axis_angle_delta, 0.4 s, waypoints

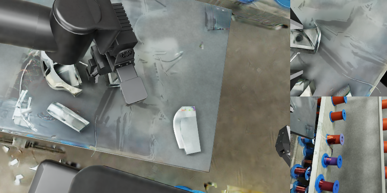R 360 -327 238, 93 26 -26, 27 -96 -1, 107. L 376 93 67, -8 -2 -100, -63 78 3, 71. Camera 146 57 853, 25 -8 -97, 29 -94 15

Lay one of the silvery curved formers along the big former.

left position: -7.4 6.1 4.0; rotation: -0.47 0.31 0.83 30.4; gripper: 7.1
